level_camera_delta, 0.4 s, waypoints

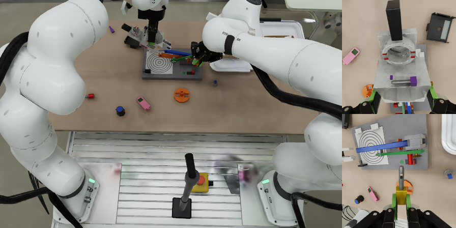R 103 887 632, -36 93 2, 92 36 -12, 18. L -77 852 733, -12 99 -1, 7 2 100, 79. Camera 1051, 0 91 42, 100 0 0

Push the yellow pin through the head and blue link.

R503498504504489500482 L499503501503495505460
